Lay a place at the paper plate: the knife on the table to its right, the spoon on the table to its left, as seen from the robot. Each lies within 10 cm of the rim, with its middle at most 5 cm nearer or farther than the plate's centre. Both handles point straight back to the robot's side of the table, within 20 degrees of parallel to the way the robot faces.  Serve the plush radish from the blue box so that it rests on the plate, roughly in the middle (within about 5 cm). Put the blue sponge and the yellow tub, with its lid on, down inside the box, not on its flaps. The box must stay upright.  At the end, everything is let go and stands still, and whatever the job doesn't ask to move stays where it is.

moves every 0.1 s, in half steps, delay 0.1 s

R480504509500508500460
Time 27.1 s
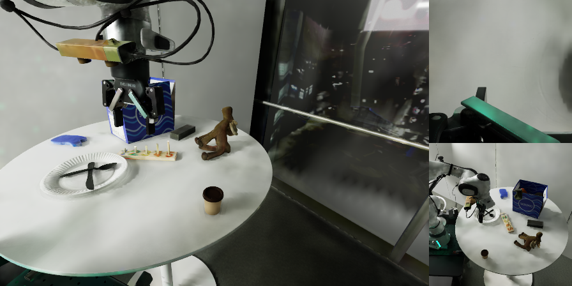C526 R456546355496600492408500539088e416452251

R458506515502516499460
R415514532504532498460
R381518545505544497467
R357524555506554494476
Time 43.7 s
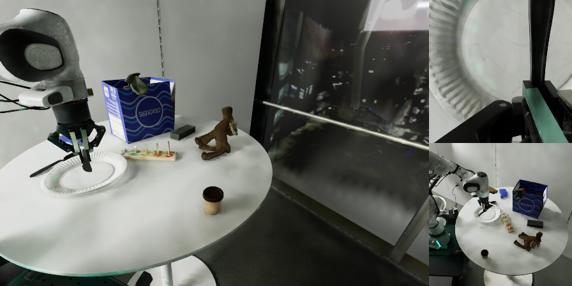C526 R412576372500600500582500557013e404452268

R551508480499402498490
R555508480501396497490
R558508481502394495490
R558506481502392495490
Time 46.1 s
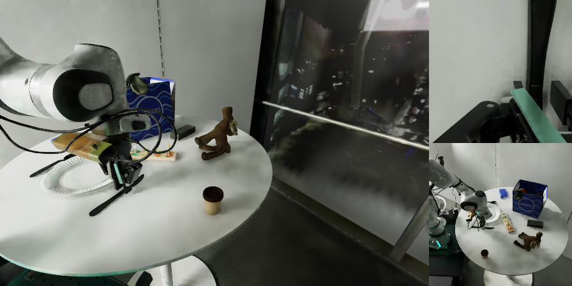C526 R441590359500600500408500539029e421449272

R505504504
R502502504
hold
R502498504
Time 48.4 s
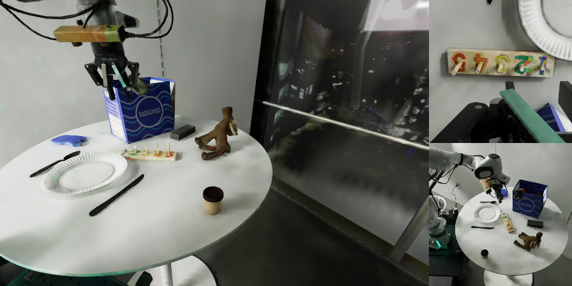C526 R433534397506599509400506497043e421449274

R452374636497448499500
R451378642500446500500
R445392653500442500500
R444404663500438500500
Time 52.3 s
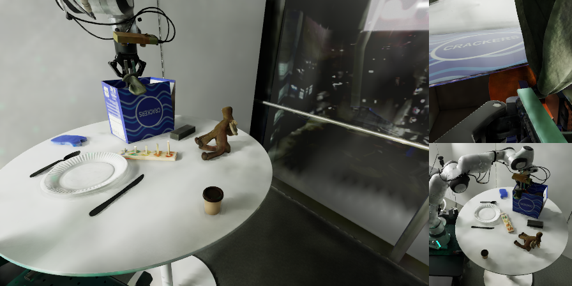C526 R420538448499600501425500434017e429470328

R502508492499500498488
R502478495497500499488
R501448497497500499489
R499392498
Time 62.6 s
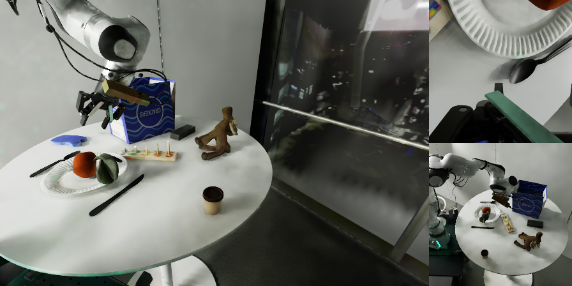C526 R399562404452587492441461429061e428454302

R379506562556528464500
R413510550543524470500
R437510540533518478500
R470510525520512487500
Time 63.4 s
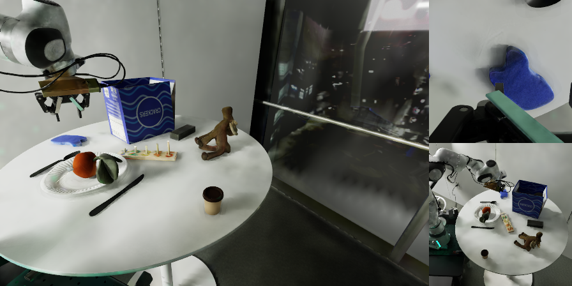C526 R376560415474593527427499432060e419452295

R503514505
R502514504
R501510502
R499506503
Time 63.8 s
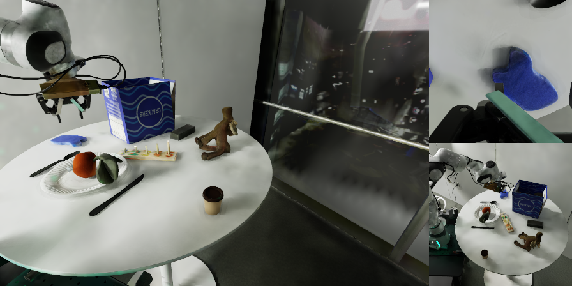C526 R376562416475592528426500433060e419452295

hold
hold
hold
hold
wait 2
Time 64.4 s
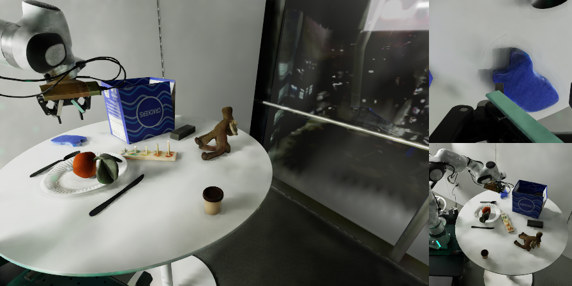C526 R376562416475592529426500433060e419452296

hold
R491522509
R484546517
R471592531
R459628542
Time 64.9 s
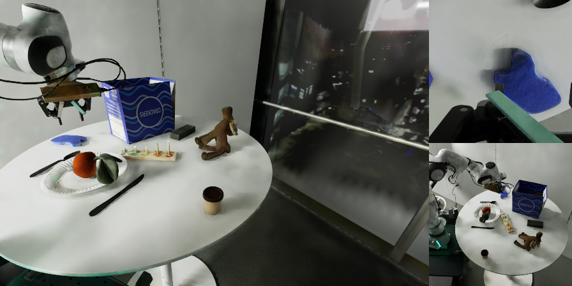C526 R376565417476592529426502433060e419453299

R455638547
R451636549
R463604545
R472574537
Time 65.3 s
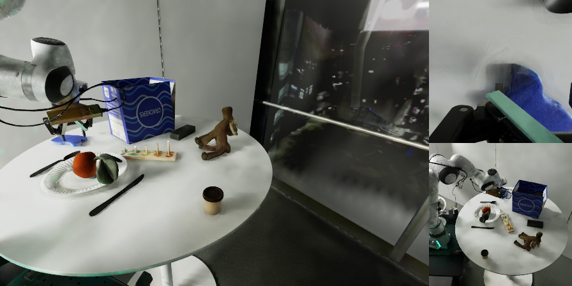C526 R370584421475592529426501433060e421460314

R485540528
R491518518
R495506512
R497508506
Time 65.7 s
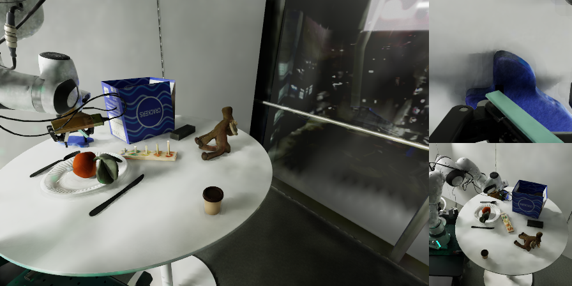C526 R368590424474592529426500433060e420464321

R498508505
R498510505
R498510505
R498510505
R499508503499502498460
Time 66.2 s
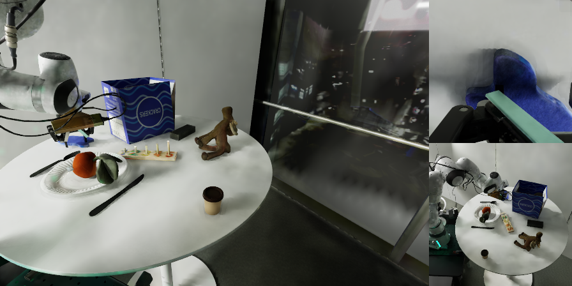C526 R368590425474592529426500433060e420464321

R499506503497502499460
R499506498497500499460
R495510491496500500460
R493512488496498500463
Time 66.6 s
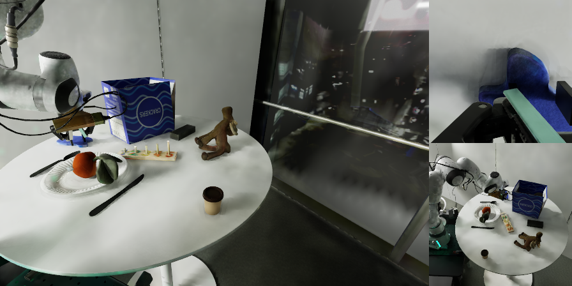C526 R369590427475592530425501434033e419465322

R493512486496498500472
R494484485496498500481
R501456488496500500491
R505432488
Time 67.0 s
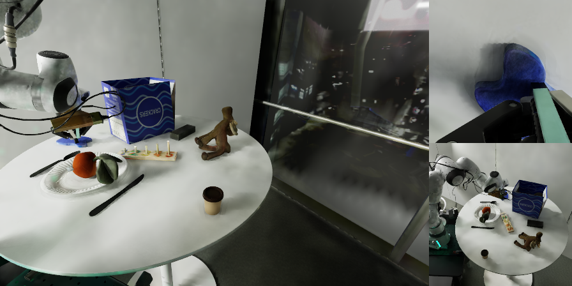C526 R367589427475592530426501433000e419464321

R506408490
R508416489
R511436487
R513458486
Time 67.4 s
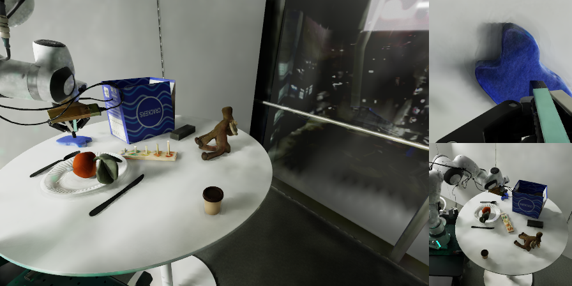C526 R366582427475592529426501433000e419462318

R512474485
R512480485
R512478485
R511480487
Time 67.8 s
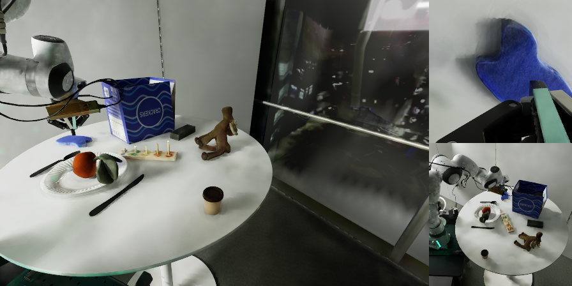C526 R366580427475592529425500433000e419461317

R510484488
R508490489
R502498492
R503502496
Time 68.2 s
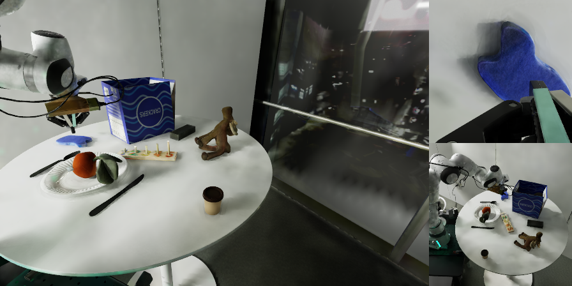C526 R368577426475592529425500434000e420460314

hold
R499502503
R498502505
R498500505
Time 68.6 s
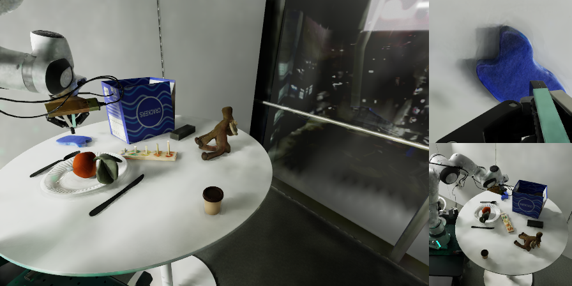C526 R368577425475593528425500434000e420459314

R498500505
R498500505
R498500505
R498500505
R498500505
R498488505500520500540
R498476505498538501540
R497464506498562501540
R496464505499554498540
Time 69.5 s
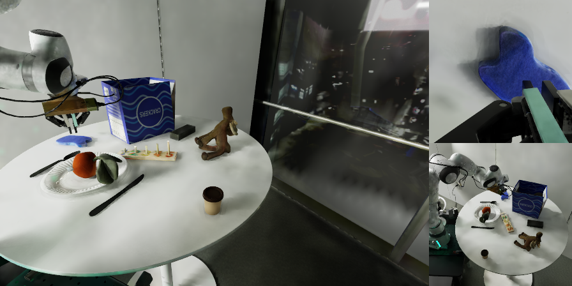C526 R368576425477593530419498442017e419459313

R493456504499568498540
R493460504497576499540
R496468505497568499540
R492468506496578500540
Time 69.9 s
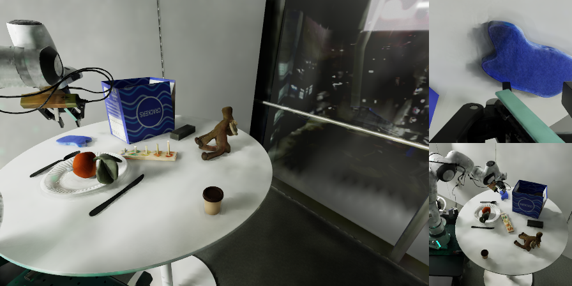C526 R367571426487593535404497471053e415458310

R489470510496590500531
R486472516496604500522
R478474523497610499513
R473480530498612501500
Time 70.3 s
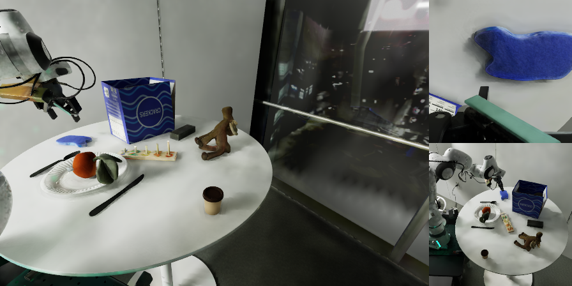C526 R365567426501594534401495515086e412458309

R470490536500612500500
R469498544502612499500
R466502547502612499500
R464504551504612498500
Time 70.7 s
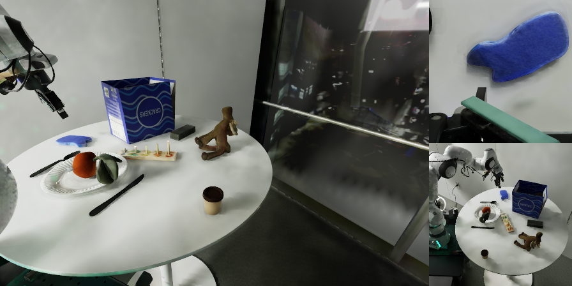C526 R360563427515595527425494566088e406461312

R460506553504612498500
R455508551504614498500
R449510549504614498500
R447512549506614499500
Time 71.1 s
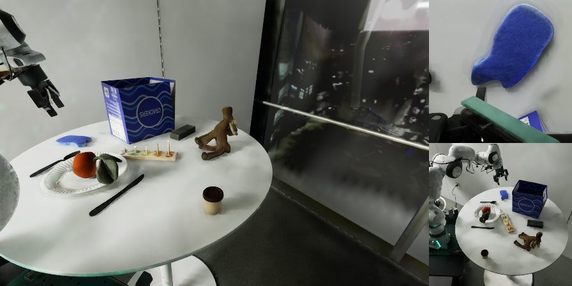C526 R355562431526595514472493596088e398470321

R450514547505596497500
R456514541505580497500
R469512535504554495500
R479510525504532495500
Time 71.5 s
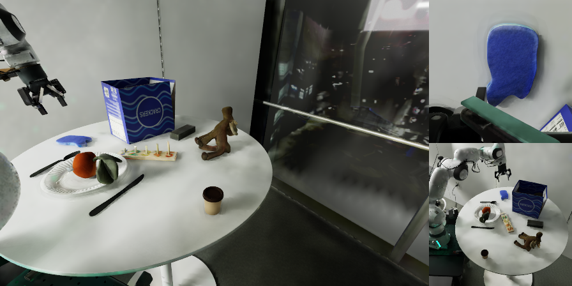C526 R350562435529596502517493598088e390482330

R484506517504518495500
R489504510504512495500
R491502505503508496500
R494502501502508495500
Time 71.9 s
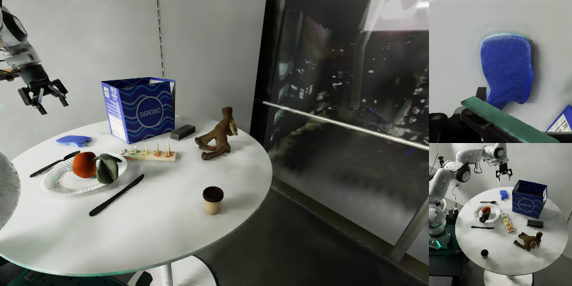C526 R348563438529596500525492596088e388488333

R494504501502506495500
R496504502
R499504503
R504502503
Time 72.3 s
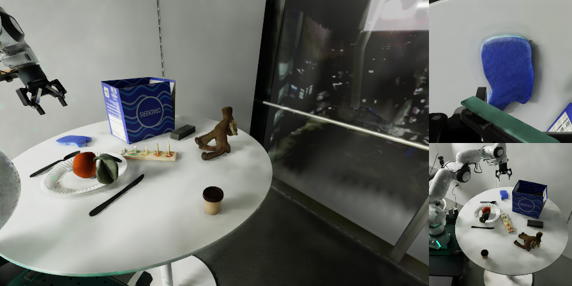C526 R347564438531595500528491596088e386490334

R505498502
R504498500
hold
hold
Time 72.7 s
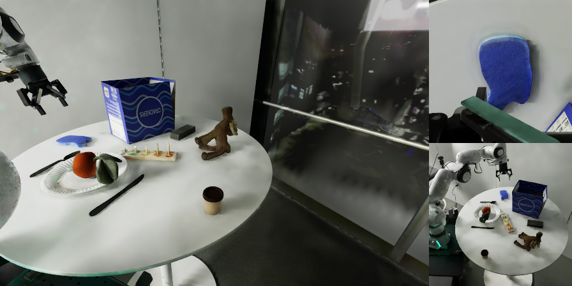C526 R347564438532595500528490595088e386491334

hold
R510522493495494498500
R518546486489490497500
R533590476483482493500
R547626468477476490500
R550636476482478491500
R551632485491482496500
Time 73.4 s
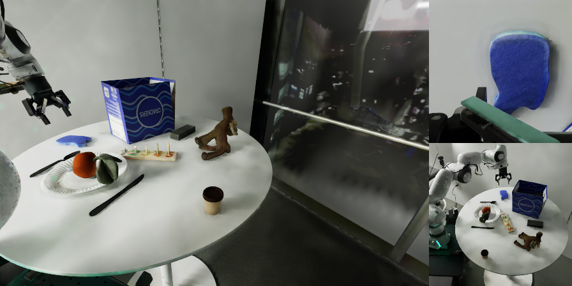C526 R352575434536593494523498597088e386493335

R541598492496488497500
R533566494500490500500
R519532497500490500500
R511512499503490501500
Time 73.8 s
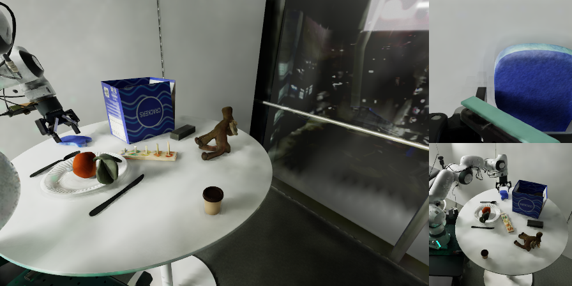C526 R357591433537592491520501598088e386495337

R507502501503492501500
R505500502503492501500
R506500499503492501500
R506500499503492501500
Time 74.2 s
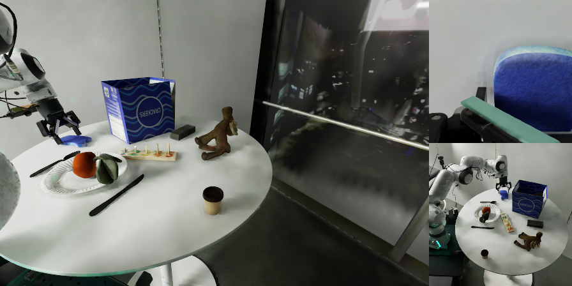C526 R357592433537592492519501598088e386495337

R507500496500494500500
R505498493
R503498494500498500460
R501498497500498500460
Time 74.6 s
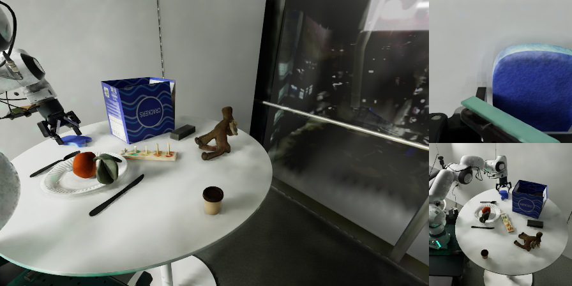C526 R358593433538592493516500599086e387494336

R502500499500500500460
R500500500500500500460
R501502502500500500460
R498502501500500500460
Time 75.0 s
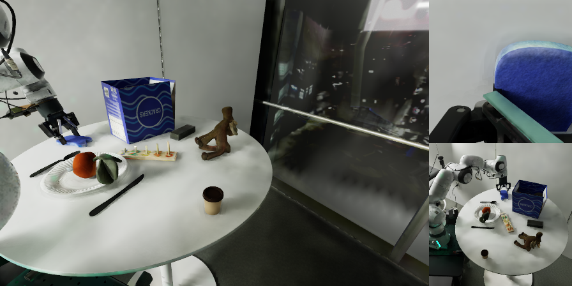C526 R358592433538592494516500599063e387492336

R499472503500500500460
R501444502500500500460
R501420502
R504406498
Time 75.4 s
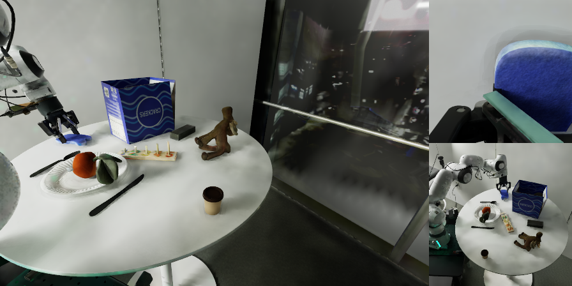C526 R358589433537593495515500599063e388491335

R503428496
R501458497
R499484498
hold
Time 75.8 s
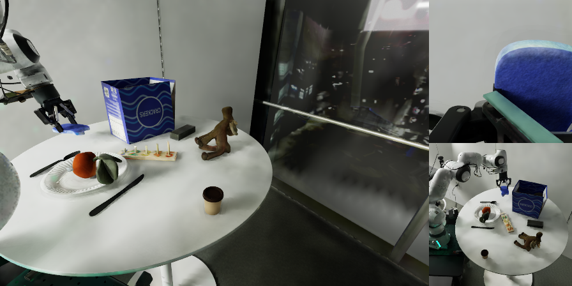C526 R358579433536593495515499599063e389487333

hold
hold
hold
R496500505
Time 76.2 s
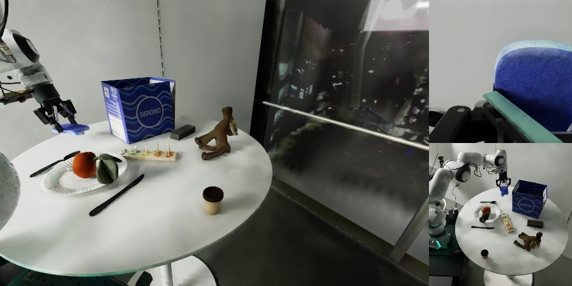C526 R359579432537593494515500599063e389487333

R495500507
R494502506
R496502505
hold
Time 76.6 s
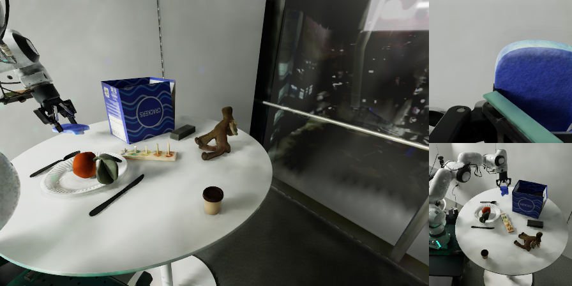C526 R359579433538592494516500599063e389488334

hold
hold
hold
hold
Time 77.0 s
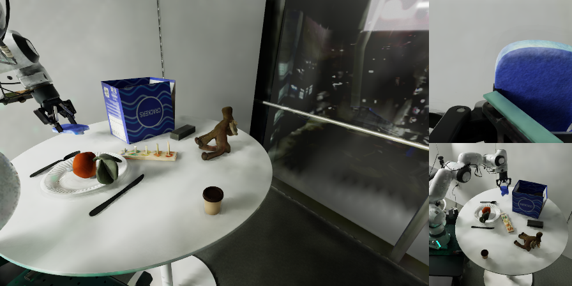C526 R358579433538592494516500599063e388488334

hold
R507474501501500502490
R511450503504500503490
R520404508509500504490
R527366508512500505490
R533336507514500506490
R540324506514500506490
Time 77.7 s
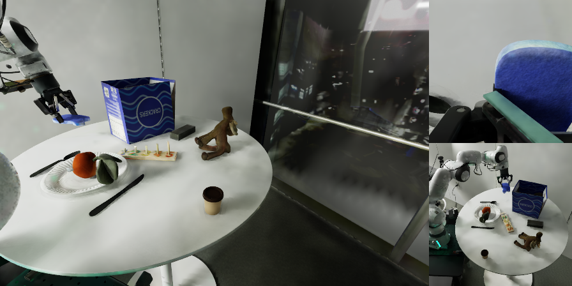C526 R360567436536593498516496599063e390484332

R548324509515500508490
R555330514516500509490
R569344524516498514490
R583356533517496518490
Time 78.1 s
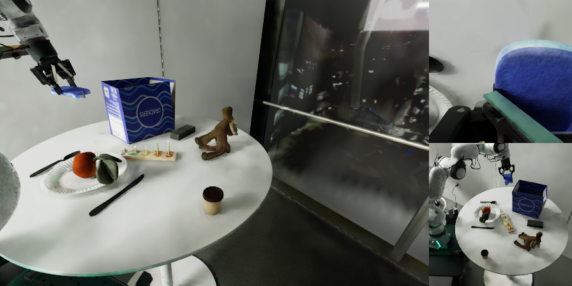C526 R366540439532595506516488598063e396475326

R603378545515494528490
R613396556515492537490
R626424567514490547490
R633444572512488553490
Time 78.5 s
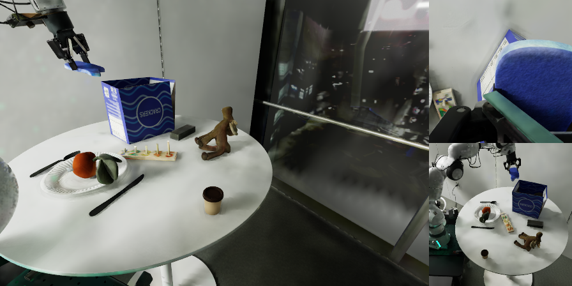C526 R381520447519597514515483597063e405469324

R630470574510488553490
R622484573507486553490
R590494563506488542490
R562498558506492533490
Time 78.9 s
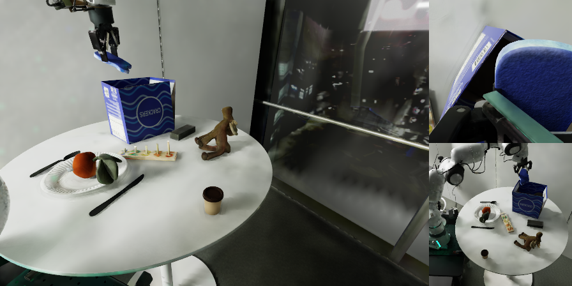C526 R404514456493598517513484598063e417468326

R526504541504494520490
R500502525502498512490
R488500515500500509490
R487496509501500506490
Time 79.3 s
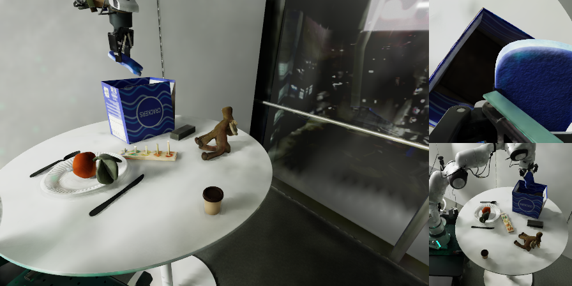C526 R410515461483597519511483598063e422471330

R494496506
R498498505
R502500504
R502500504
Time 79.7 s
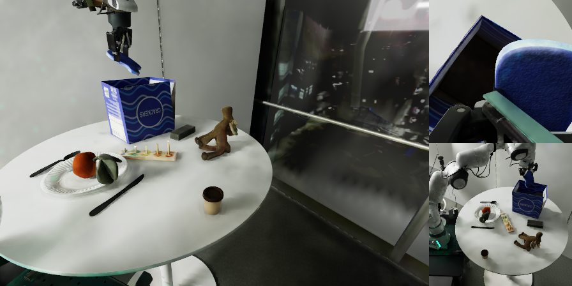C526 R409514462481596519511483598063e422472331

hold
hold
hold
hold
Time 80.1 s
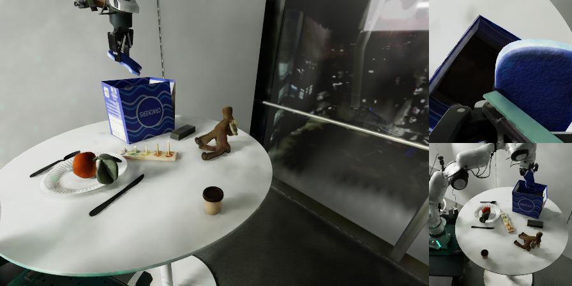C526 R409514462480596519511483598063e423472331

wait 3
R502524492496502500490
R505546484493500499490
R506586481486500499490
R506618481481500499490
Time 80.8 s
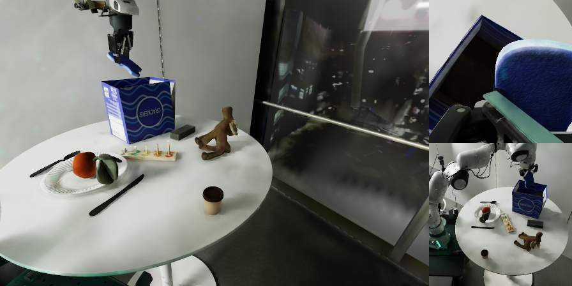C526 R409517462480596517511485598063e422473332

R506640486480500497490
R504648491480500497490
R504648495485500497490
R504646498489500497490
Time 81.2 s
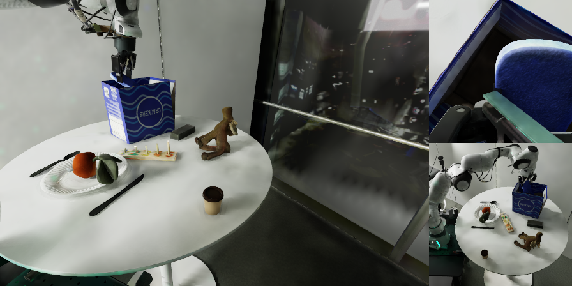C526 R409537459481598506512496599063e422477335

R504640498495500498490
R503636496497498499490
R502624495
R502614495
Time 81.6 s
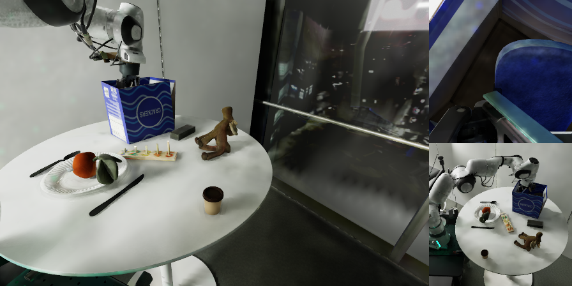C526 R410559460481598501513502599063e422482339

R502588495
R501568493
R501538493
R501518493
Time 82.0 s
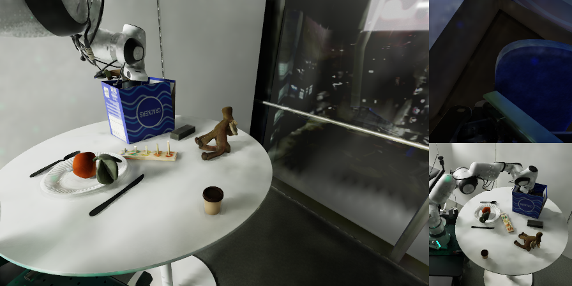C526 R410573460481598500513503599063e421485342

R502504495504496500514
R502504492504496498510
R502504492502496499510
R502504492
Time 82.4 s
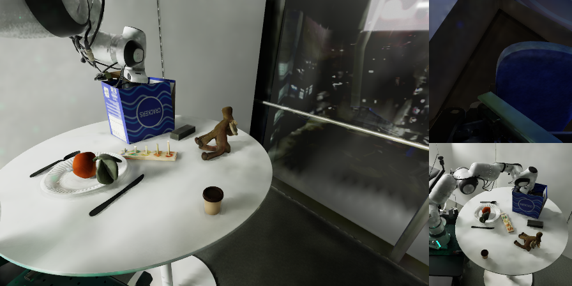C526 R409574460481598500513502599071e421485342

R502504492
R502504490
R502504487
R501504488
